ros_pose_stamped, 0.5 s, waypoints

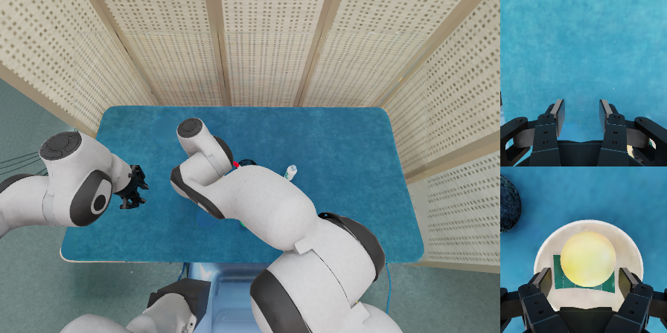R 526 199 76, 0 -1 -100, -60 80 0, 68. L 373 371 214, -3 0 -100, 99 12 -3, 36. Camera 249 7 894, 36 4 -93, 13 -99 1
right_pose: {position: {x: 0.5261, y: 0.1989, z: 0.0759}, orientation: {x: 0.316, y: -0.949, z: 0.002, w: 0.002}}
right_gripper: {position: 0.0682}
left_pose: {position: {x: 0.3728, y: 0.3708, z: 0.2140}, orientation: {x: -0.664, y: -0.747, z: 0.010, w: 0.011}}
left_gripper: {position: 0.0361}

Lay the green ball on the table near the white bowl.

right_pose: {position: {x: 0.4835, y: 0.1558, z: 0.1347}, orientation: {x: 0.316, y: -0.949, z: 0.002, w: 0.001}}
left_pose: {position: {x: 0.3725, y: 0.3708, z: 0.2131}, orientation: {x: -0.664, y: -0.747, z: 0.011, w: 0.013}}
left_gripper: {position: 0.0358}
